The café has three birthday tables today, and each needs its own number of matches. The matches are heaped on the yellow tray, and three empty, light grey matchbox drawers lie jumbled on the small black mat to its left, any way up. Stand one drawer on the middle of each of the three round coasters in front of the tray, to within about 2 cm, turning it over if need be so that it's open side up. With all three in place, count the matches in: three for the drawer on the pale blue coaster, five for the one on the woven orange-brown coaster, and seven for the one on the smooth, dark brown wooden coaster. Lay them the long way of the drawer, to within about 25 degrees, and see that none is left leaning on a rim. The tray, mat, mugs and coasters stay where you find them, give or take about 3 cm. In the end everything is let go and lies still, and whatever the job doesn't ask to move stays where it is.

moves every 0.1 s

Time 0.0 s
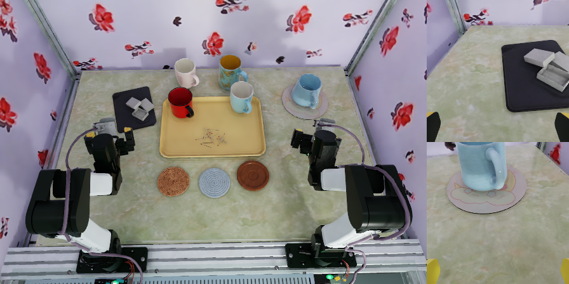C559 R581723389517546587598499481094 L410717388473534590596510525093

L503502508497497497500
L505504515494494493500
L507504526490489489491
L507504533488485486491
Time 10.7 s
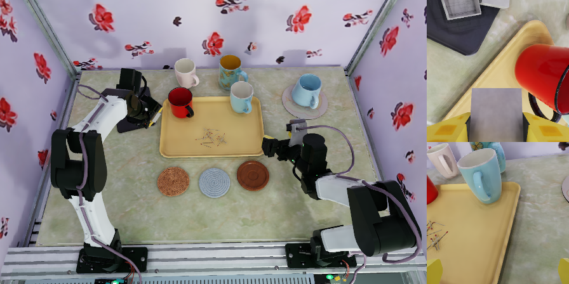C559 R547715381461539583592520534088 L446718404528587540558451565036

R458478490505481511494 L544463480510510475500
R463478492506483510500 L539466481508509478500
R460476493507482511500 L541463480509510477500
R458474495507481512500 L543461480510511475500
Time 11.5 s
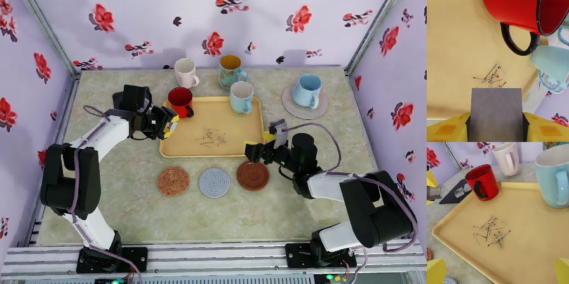C559 R526710376431528566572532562084 L465713392560570539545430556036

R459470497508482512495 L539460478509511476500
R457468495508480512495 L541458477510511475500
R462471496507483511500 L536461478509510478500
R462471495507482511500 L537459477510511477500
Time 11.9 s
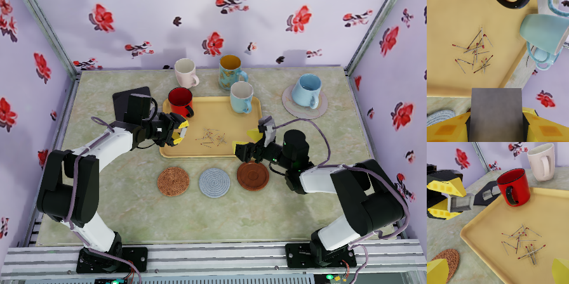C559 R516706374419521555558535573080 L474711386573558537535422552036

R464472494507483511500 L534458480510511477500
R464474495506483511500 L533460478510511477500
R474477495505487509500 L526461483509509482500
R478478496505489508500 L522461485510508483500
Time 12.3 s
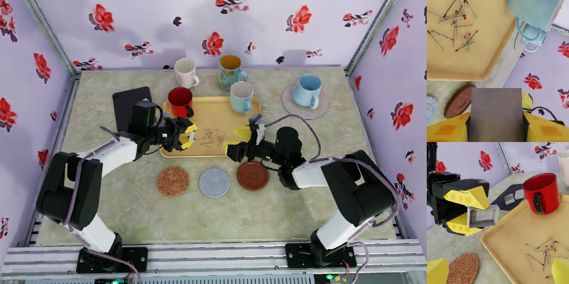C559 R508704373412514545547537580080 L481710381581547534527417550036

R480479496505490508500 L520461486510508485500
R479481497505490507500 L519464484509508485500
R481483497504490506500 L518466484508508487500
R483483497504491506500 L515467485508508488500
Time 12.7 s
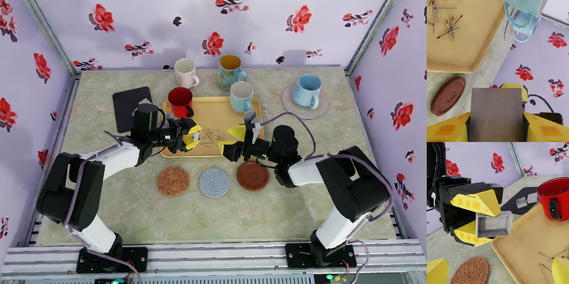C559 R504701372408510538538537585080 L485707379586538534520414547036

R484484497504492506500 L514468486508508489500
R485486497503493505500 L513469485508508489500
R485486497503493505500 L513471484508507489500
R487485498503494505500 L512473485507507490500
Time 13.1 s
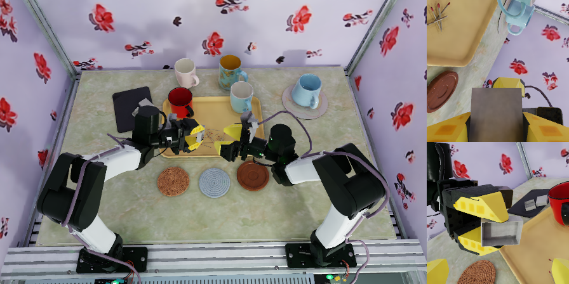C559 R501700371406507533533537587080 L488705378589532533516412545036

R490487499503495504500 L510474487507507492500
R492489499503496504500 L507474490507506493500
R494490499503496503500 L505477490506506495500
R494490500502497503500 L505478489506506495500
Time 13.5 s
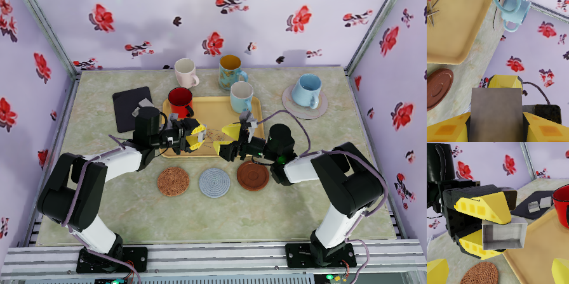C559 R500699370405506532532537587080 L489703377590530532514411544036

R494490500502497503500 L505479489505506495500
R494490500502497503500 L504481491505505496500
R495492500502498502500 L503485493504503497500
R497496499 L501492496502502499500
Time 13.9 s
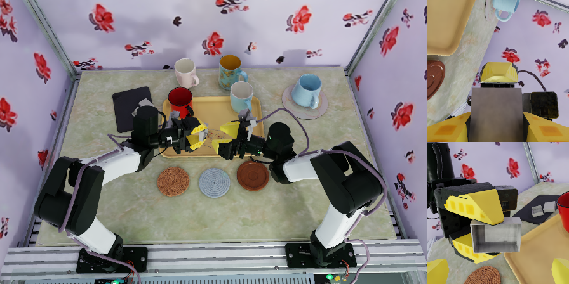C559 R499697371405504530529536588080 L490699375592525530512409539036

R499498499 L500499498
L500502500
L499503501
L499503501
L500503501
L499503501
L499503501
L499503501
L500503501
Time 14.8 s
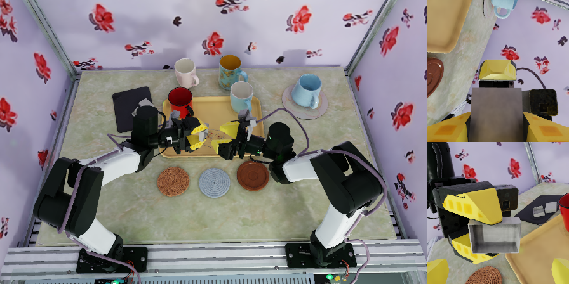C559 R499697370404503529529536589080 L490698375593524529512409539036

L500502501
L500502501
hold
hold
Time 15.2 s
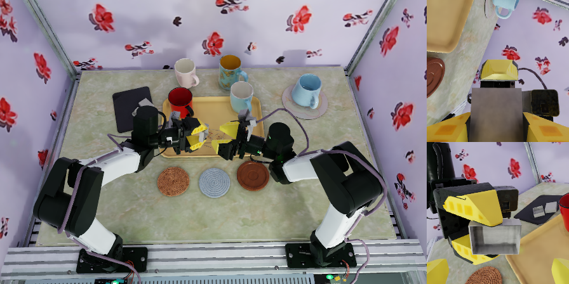C559 R499697370404503529529536589080 L490698375593525529512409539036

hold
R496500501500499500500
R492501501499498501500
R486502502499497501500
R483506503498496500500
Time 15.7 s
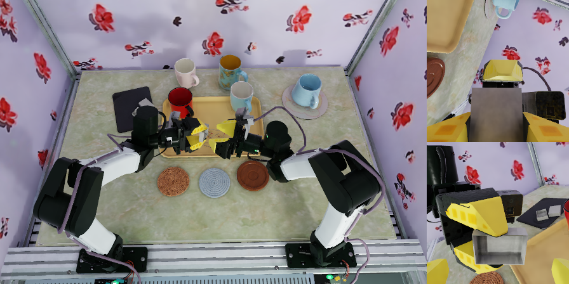C559 R496696371404502528527535590080 L490698375592525529513409539036

R484506504498497500500
R486505504498497500500
R486506504498497500500
R485508504497497500500
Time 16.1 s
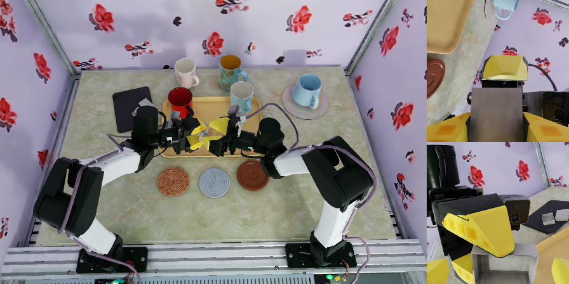C559 R491695372403501524523535591080 L490698375592525529513409539036

R490509502497498500500
R495509501497499499500
R499508500
R500507501
R500507501498500499495
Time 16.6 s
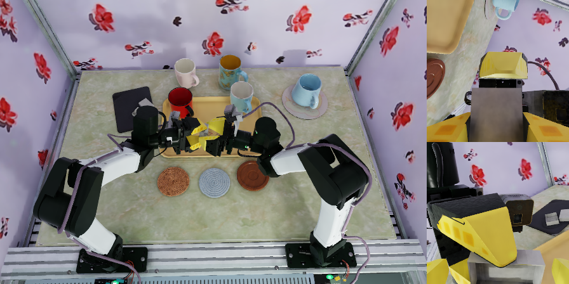C559 R489696372403501523522536591080 L490698375592525529513409539036

R500507501498500499495
R500507501498500499494
R500505501498500500494
R500503500499500500494
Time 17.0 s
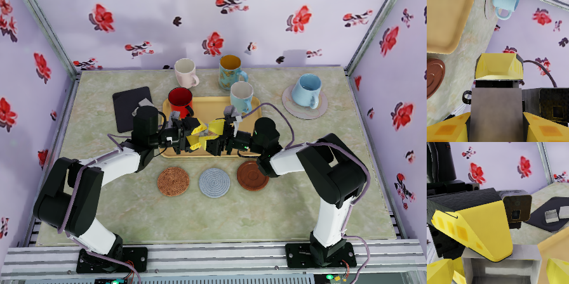C559 R489697373403502523522537590070 L490698375592525529513409539036

R500501500500500500494
R500499500500500500494
R500499500500500500494
R500499500500500500494
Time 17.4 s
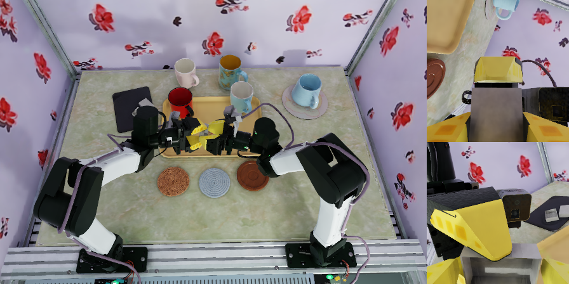C559 R489698373403502523522537590062 L490698375592525529513409539036

R500499500500500500494
R500499500500500500494
R500499500500500500494
R500499500500500500494
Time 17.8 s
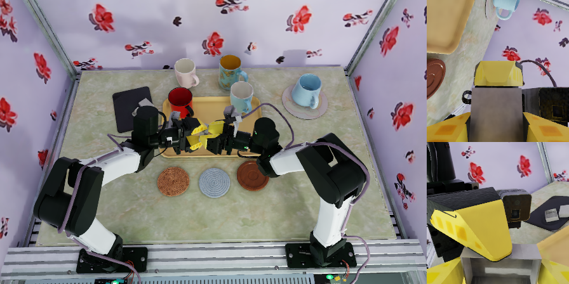C559 R489698373403502523522537590055 L490698375592525529513409539036

R500499500500500500494
R500499500500500500494
R500499500500500500494
R500499499500500500495
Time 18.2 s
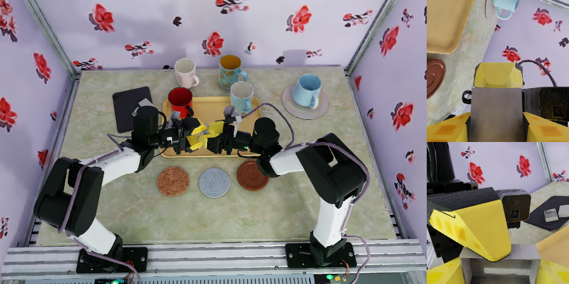C559 R489698373403502523522537590050 L490698375592525529513409539036

R500499500500500500495
R500499499500500500507 L500499501500500500518
L500499501500500500518
L500499500500500500511
